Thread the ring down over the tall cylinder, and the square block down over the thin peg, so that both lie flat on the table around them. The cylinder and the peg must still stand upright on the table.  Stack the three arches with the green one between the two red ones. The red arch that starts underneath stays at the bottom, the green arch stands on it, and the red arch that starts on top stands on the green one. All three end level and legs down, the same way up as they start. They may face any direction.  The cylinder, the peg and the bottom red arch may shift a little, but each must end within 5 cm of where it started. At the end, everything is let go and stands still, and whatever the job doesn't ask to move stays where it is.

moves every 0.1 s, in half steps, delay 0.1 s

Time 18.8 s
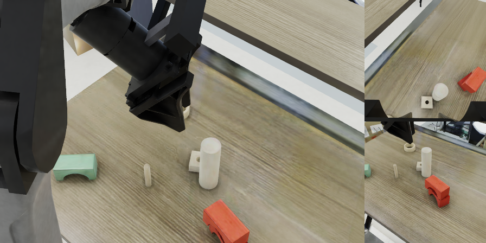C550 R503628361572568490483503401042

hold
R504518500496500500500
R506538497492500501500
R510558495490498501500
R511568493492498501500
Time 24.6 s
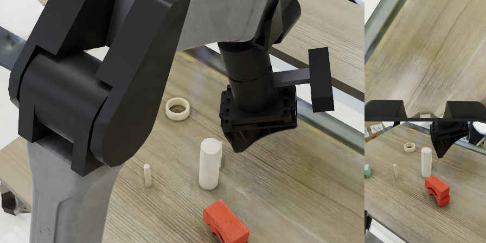C550 R524645360529596495487499401016

R495494516503496506500
R495496514502496504500
R497496512
R499498506
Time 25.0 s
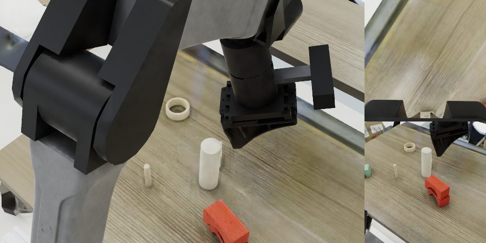C550 R523644362527596497488500401016

hold
hold
hold
hold
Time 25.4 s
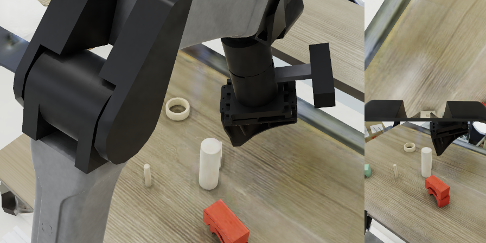C550 R523644362526596498489501401016

R489520493496502504490
R479538486495502507490
R479540486493502507500
R477544486494502505505
R479544490496502502505
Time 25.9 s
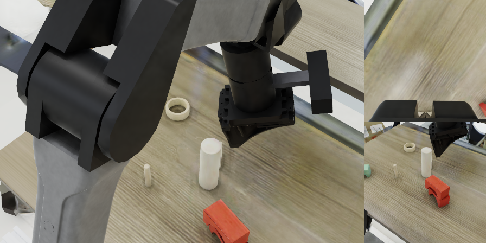C550 R522647361525597496489499401000

R475538492498502502505
R471528493498502500505
R474512498502504500505
R476498502504504498505
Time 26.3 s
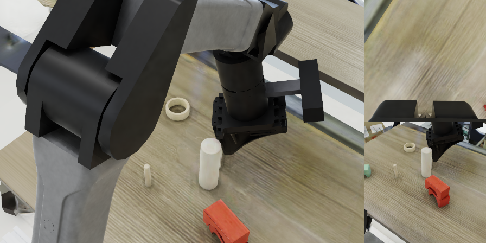C550 R520651361524597496490498401000

R478490502504504496505
R478484500504504496505
R476484500504504498505
R476484500504504498505
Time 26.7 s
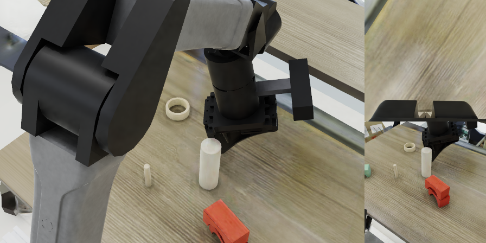C550 R517652363524597496491498400000

R482484498504506498505
R486484495504504498505
R489484493504504498505
R489484491504504498505
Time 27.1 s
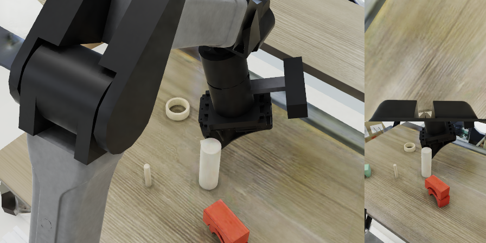C550 R516652363524597496491498400000

R491484491504504498505
R491484491504504498505
R491484491504504498505
R491484491504504498505
R493486495504504498505
R496492498502502498505
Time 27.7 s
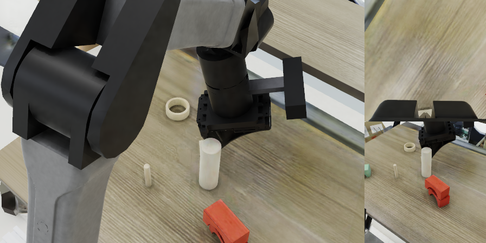C550 R515650362524597497490499401000

R496500498500502498505
R498504498500500500505
R500502498500500500505
R502498502500500498505
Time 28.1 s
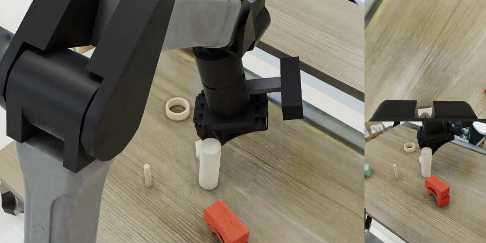C550 R514650362524597497489499401000

R504498502500500498505
R504498502500500498505
R504498502500500498505
R504498502500500498505
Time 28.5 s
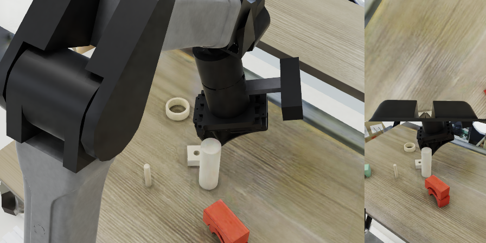C550 R514650362524597496489499401000

R504498502500500498505
R504498502500500498505
R504498502500500498505
R502498502500500498505
R502498502502500500505
R502498502502500500505
R500498502502500500505
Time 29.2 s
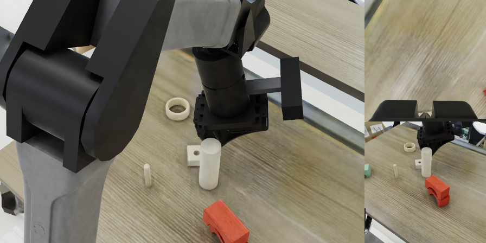C550 R514650362525597496489499401000

R500498502502500500505
R500498502502500500505
R500498502500500500505
R500500502500500500505
R500500502500500500505
R500496502501500492505
R502492504501498484505
R492488501500498474507
R481490492495498468507
R473492486491498465510
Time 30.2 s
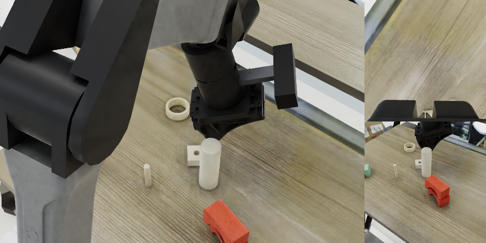C550 R514647364534594500491503400003

R475494486491500461508
R479496486492502459519
R485498485494504460514
R495500484495504468506
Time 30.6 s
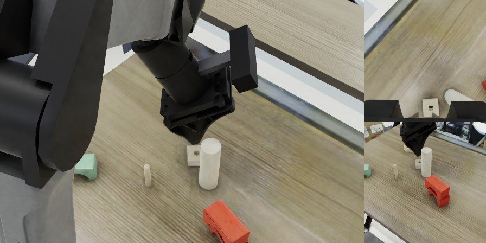C550 R507645365551586500496502400024

R499502484495504470513
R499504486495504470515
R495506486496502472505
R493508487496502474500
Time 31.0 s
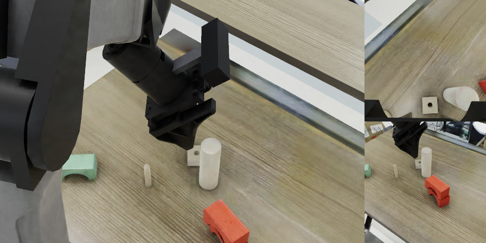C550 R505644365563578500497502400042

R495508484494502476500
R497508484494502480500
R501510486495502486500
R505512484495502492500
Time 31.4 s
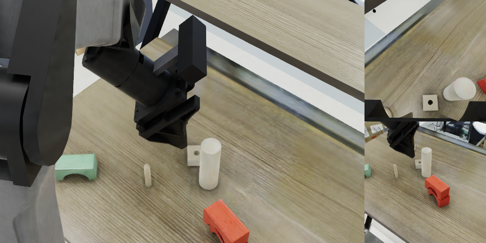C550 R504644365571571500498502400041

R505512486496502496500
R501512486494502499500
R501512488
R501510490
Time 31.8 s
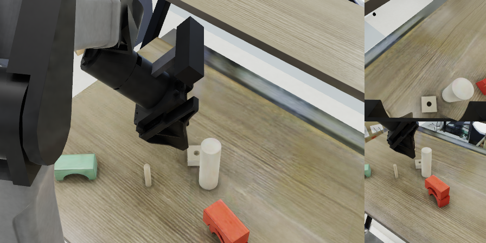C550 R504644364572569500498502400041

R499510490
R499510492
R499508494
R500506496
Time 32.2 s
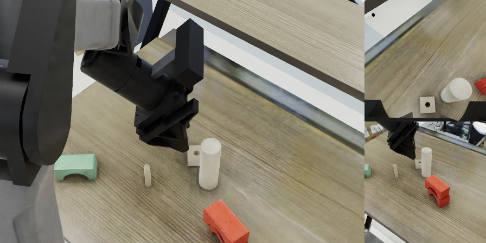C550 R504644363573569499497502400041

R500506496
R500506498
R500506498
R500506498
R500504498
hold
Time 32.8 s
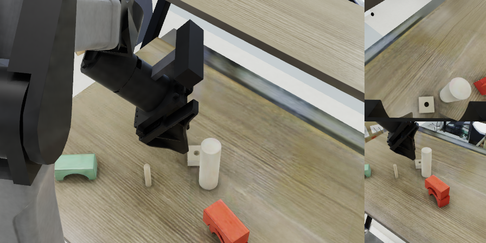C550 R504645363573569498497501400041

hold
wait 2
R508516495498500500500
R515528493494502501500
R513526493
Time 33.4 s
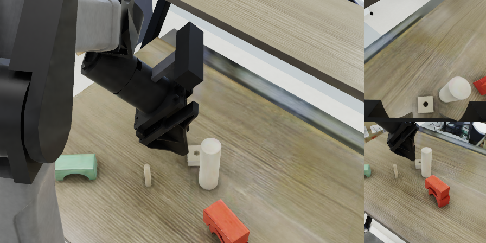C550 R504646362572569498497500400041

R518524496
R516518501
R516520501
R512520497
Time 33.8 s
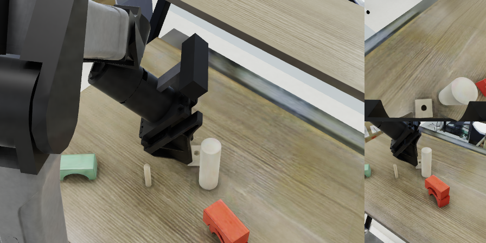C550 R506650362572569496496498400041

R510518499
R508516501
R508512503
R508508505504498500500
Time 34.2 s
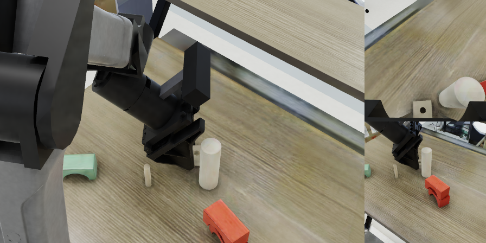C550 R506653361572569495496498400041

R509508509506498497500
R507504505
R506502503
R506502503
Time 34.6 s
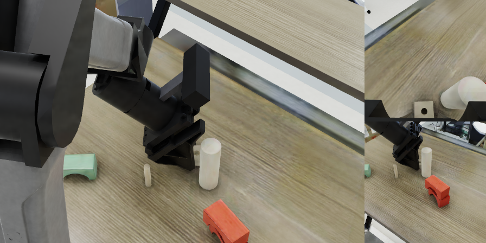C550 R507654362573568497497498400040

R506502503
R506502503
R506502503
R506502503
R506504503
R506500503
R506496503
R508494503
R508494505
R508494505
R508494505
R508494505
R508494505
R508494505
R508494505
R508494505
R508494505
R507478513508500501500
R504464520510498501500
R506464522510500501500
R510464521510500501500
R510472521512500501500
R510478519510500501500
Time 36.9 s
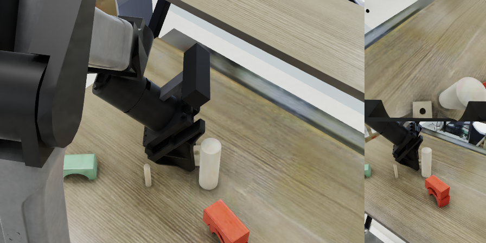C550 R507654361573568496497497400040

R505482516508498501500
R505488514508498501500
R505492512506498501500
R505494510506498501500
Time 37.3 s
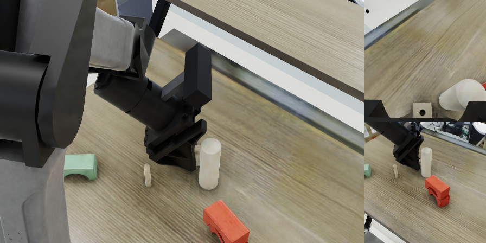C550 R507654361573568496497497400040

R505496508
R503498506506500501500
R503496506
R503494506
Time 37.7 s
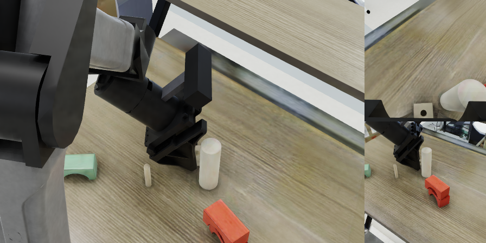C550 R507654361573568496497498400040

R503494506
R503494506
R503494506
R503496506
R503494506
R503494506
R503496506504500502477
R503496506504500502476
R502494504504500502489
R500494502502498502491
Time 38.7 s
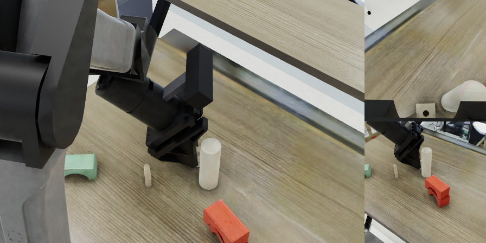C550 R508654362573568497497499400026

R498496502502498502491
R498496502502498502491
R498496502
R498496502
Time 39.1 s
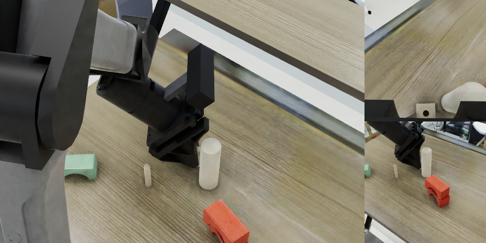C550 R508654362573568498497499400026

R498496502
R500496502
R500496502
hold
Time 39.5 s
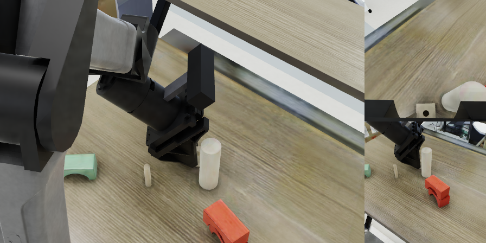C550 R508654362572569498498500400026

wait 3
R501490506502500498490
R501482510506500497490
R499478510
R497478508
R496486502500500498490
R496490498496500498490
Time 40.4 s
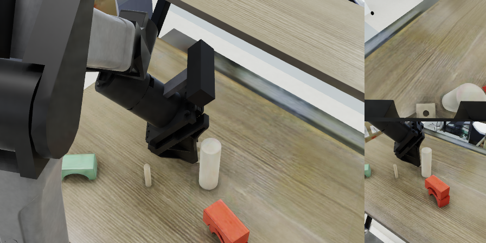C550 R508652362572569499498502400026

R496490502
R499490508
R499488512
R499488512
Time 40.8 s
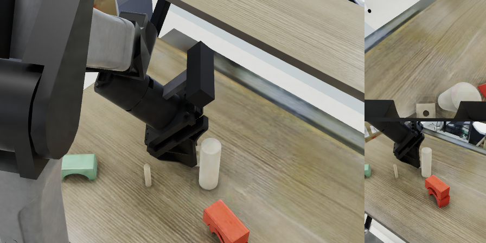C550 R507652361572569498498499400026

R499488512
R499490512
R501490514
R503492510
R502496504
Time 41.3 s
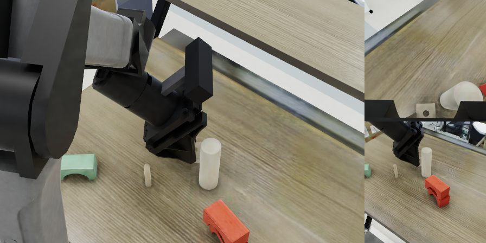C550 R507651362572569499498500400026

hold
hold
hold
R500500502
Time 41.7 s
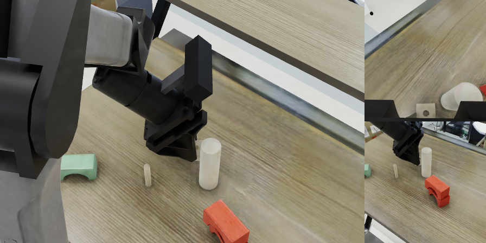C550 R507650362573568499498500400026

R500498504
R500482504
R500470502
R500438500502498502490
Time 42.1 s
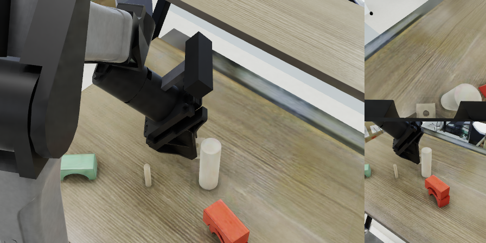C550 R507649362573569498498499400026

R500408500504494502490
R496384502506478501490
R490378503506464503490
R474404480496452504490
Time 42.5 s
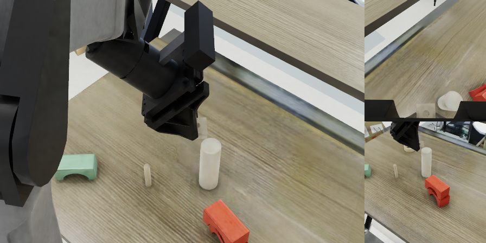C550 R507634362573568502502502400026

R461430463487444507490
R445462447483440508490
R436488431478440506490
R429518428478440506490
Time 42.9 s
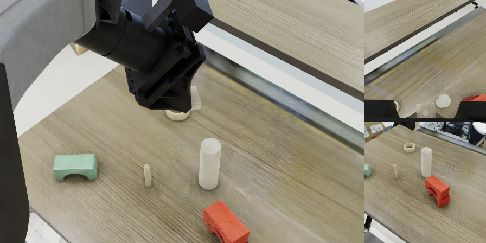C550 R502618358571567522525505403026

R428534430482440506490
R432556436484444505490
R439564447488450503490
R450564456486458503490
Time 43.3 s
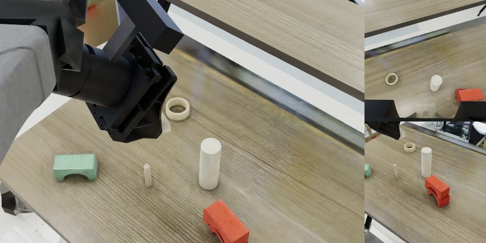C550 R492619348563568538550502413026

R465552469486470503490
R478550482490478503490
R483554489492482503490
R485558485490484501490
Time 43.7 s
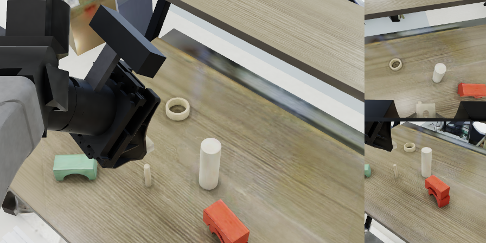C550 R488624344557568545561501421026

R487554485490484501490
R489546487492486501490
R489540487492488503490
R493534495492490503490
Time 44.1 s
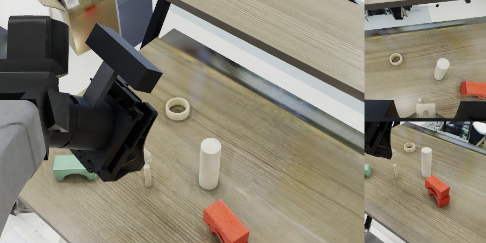C550 R487629343556568547564500423026

R496528502496492502490
R499526506496494502490
R500530500494496503490
R498532496492496503490
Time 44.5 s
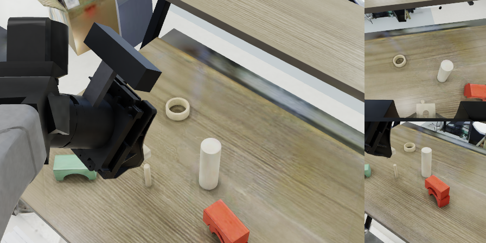C550 R486628345555567550565503424026

R499534490490496503490
R499534488488496503490
R499534490488496503490
R499534490488496503490
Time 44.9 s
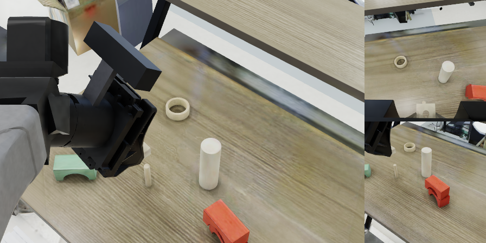C550 R486629346555567551565504424026

R497528490490496501490
R497516494494496501490
R500506498
hold
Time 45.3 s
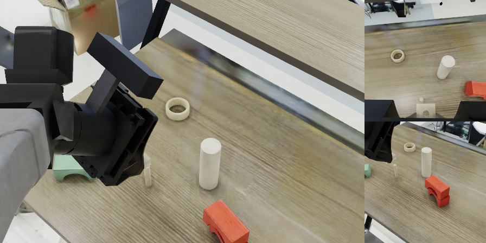C550 R486632344554569549566501425026

hold
hold
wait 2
R505510510
R512534527498500498490
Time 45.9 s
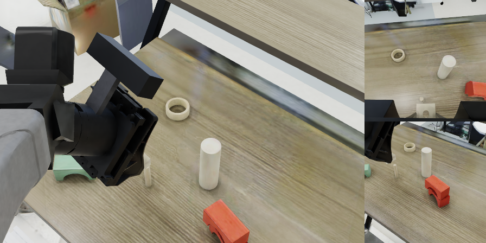C550 R486633345553569549567501426026

R519556534496496496490
R518558523492494495490
R508536505490494497490
R502512498494496499490
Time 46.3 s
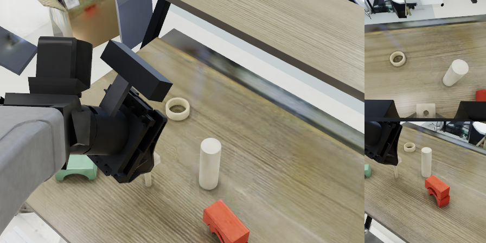C550 R489640350554568549567500426026

hold
hold
hold
hold
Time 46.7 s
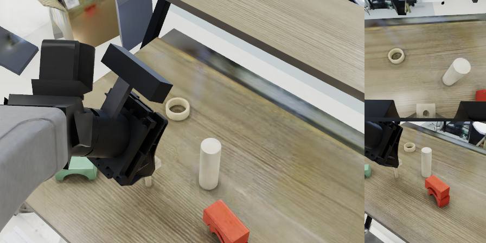C550 R489641350554569548568498427026

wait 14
R500498502
R500498504502502502490
R498498504504504502490
R498498504504504502490
R498498504
R498498504
R498498504
R498498504
hold
hold
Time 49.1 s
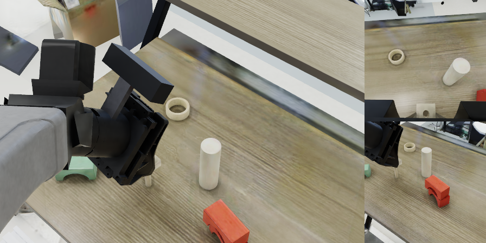C550 R489641350554569548567500426026

hold
R502500502502502500490
hold
hold
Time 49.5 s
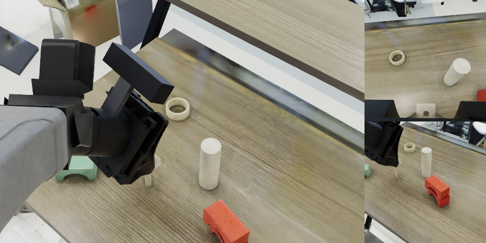C550 R489641351554569549567501425026

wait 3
R500504496
R500506496498502500490
R500506496
R500506496
